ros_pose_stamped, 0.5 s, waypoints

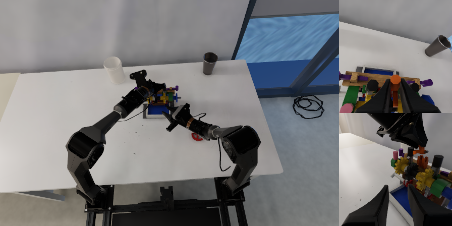R 347 -30 162, 63 75 -18, 77 -64 3, 29. L 464 28 211, 73 -26 -63, -4 -94 35, 14. Camera -124 -39 979, 49 0 -87, -5 -100 -3
right_pose: {position: {x: 0.3474, y: -0.0302, z: 0.1622}, orientation: {x: -0.692, y: -0.338, z: -0.583, w: 0.260}}
right_gripper: {position: 0.0290}
left_pose: {position: {x: 0.4643, y: 0.0280, z: 0.2112}, orientation: {x: 0.901, y: 0.054, z: 0.396, w: 0.170}}
left_gripper: {position: 0.0144}

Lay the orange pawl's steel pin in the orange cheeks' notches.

right_pose: {position: {x: 0.3472, y: -0.0302, z: 0.1622}, orientation: {x: -0.691, y: -0.338, z: -0.583, w: 0.260}}
right_gripper: {position: 0.0295}
left_pose: {position: {x: 0.4613, y: 0.0260, z: 0.2084}, orientation: {x: 0.900, y: 0.049, z: 0.399, w: 0.171}}
left_gripper: {position: 0.0000}
